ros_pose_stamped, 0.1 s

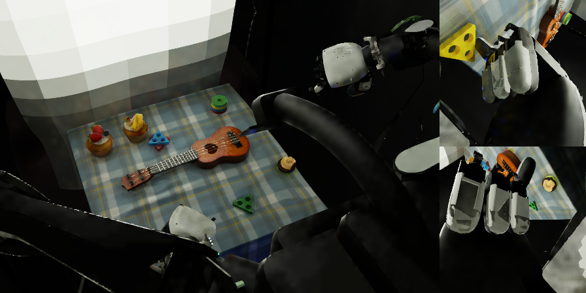R 414 -367 153, 1 0 -100, -45 -90 -1, 58, tips 40 116 72, 44 37 85, 26 79 3, 39 82 -12, 57 74 -22. L 214 119 20, 4 -3 -100, 81 -59 5, 44, tips 23 -106 82, 23 -41 88, 19 -76 14, 35 -75 4, 52 -75 -7. Camera -245 248 857, 62 -29 -73, -42 -91 0
right_pose: {position: {x: 0.4135, y: -0.3673, z: 0.1534}, orientation: {x: -0.973, y: 0.229, z: -0.003, w: 0.002}}
right_gripper: {position: 0.0579}
right_thumb: {thumb_x: 0.0397, thumb_y: 0.1161, thumb_z: 0.0717}
right_index: {index_x: 0.0441, index_y: 0.0365, index_z: 0.0855}
right_middle: {middle_x: 0.0259, middle_y: 0.0794, middle_z: 0.0034}
right_ring: {ring_x: 0.0391, ring_y: 0.0819, ring_z: -0.0121}
right_little: {little_x: 0.0566, little_y: 0.0736, little_z: -0.0216}
left_pose: {position: {x: 0.2143, y: 0.1192, z: 0.0202}, orientation: {x: 0.892, y: 0.452, z: 0.010, w: 0.022}}
left_gripper: {position: 0.0440}
left_thumb: {thumb_x: 0.0226, thumb_y: -0.1065, thumb_z: 0.0816}
left_index: {index_x: 0.0231, index_y: -0.0405, index_z: 0.0878}
left_middle: {middle_x: 0.0187, middle_y: -0.0760, middle_z: 0.0142}
left_ring: {ring_x: 0.0351, ring_y: -0.0754, ring_z: 0.0036}
left_little: {little_x: 0.0518, little_y: -0.0749, little_z: -0.0069}

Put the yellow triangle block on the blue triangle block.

right_pose: {position: {x: 0.4135, y: -0.3675, z: 0.1535}, orientation: {x: -0.973, y: 0.230, z: -0.003, w: 0.002}}
right_gripper: {position: 0.0606}
right_thumb: {thumb_x: 0.0397, thumb_y: 0.1158, thumb_z: 0.0717}
right_index: {index_x: 0.0441, index_y: 0.0367, index_z: 0.0854}
left_pose: {position: {x: 0.2185, y: 0.1166, z: 0.0265}, orientation: {x: 0.891, y: 0.453, z: 0.019, w: 0.033}}
left_gripper: {position: 0.0362}
left_thumb: {thumb_x: 0.0225, thumb_y: -0.1069, thumb_z: 0.0816}
